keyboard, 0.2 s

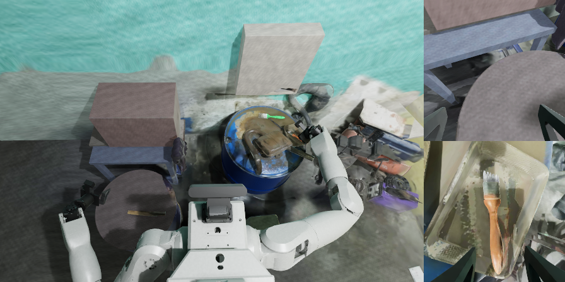R 618 1299 787, -1 90 44, 75 -28 60, 47. L -564 1245 411, 27 57 77, 94 0 -33, 89. Camera 1438, 2 87 50, 100 -2 0

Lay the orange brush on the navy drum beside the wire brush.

R> d2 f25 w8 z2
